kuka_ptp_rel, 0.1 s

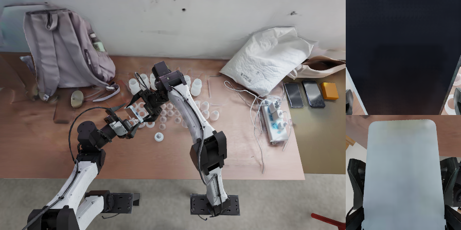R joints 27 127 124 -79 -59 64, 334 103 215, -32 80 -51, -64 -58 -50, 73. L joints 2 70 25 29 42 43, 340 132 175, 74 -64 -21, -64 -57 -51, 98. Camera 66 -42 887, 36 0 -93, 2 -100 1

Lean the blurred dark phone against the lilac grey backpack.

R: GRIP(31.5)
L: GRIP(98.2)
